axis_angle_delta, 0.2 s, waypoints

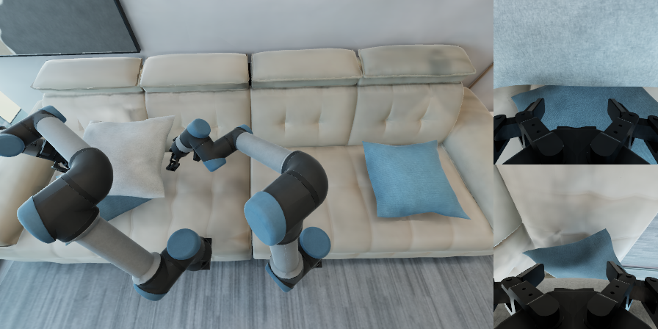R 354 352 697, 4 64 -77, -100 -3 -8, 85. L 356 743 700, 13 -56 -82, -99 -3 -13, 85. Camera -186 -12 1516, 53 2 -85, -1 -100 -3

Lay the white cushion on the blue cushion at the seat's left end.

right position: 3.8 9.5 -2.0; rotation: -0.03 -0.03 1.00 12.1; gripper: 8.5
left position: -3.5 8.4 -2.6; rotation: -0.09 -0.01 1.00 11.7
